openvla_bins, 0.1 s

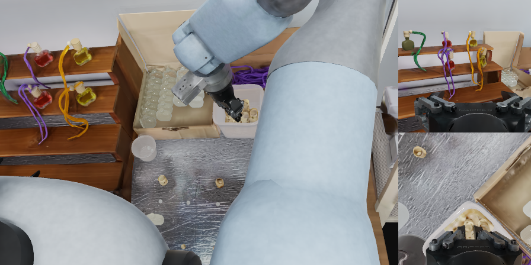R 90 -36 958, 31 41 86, -61 -61 51, 16. L -373 66 817, 42 -64 64, 90 22 -36, 104. Camera 840, -17 -53 -83

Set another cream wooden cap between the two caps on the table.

126 126 121 128 128 128 18 128 128 128 128 128 128 255
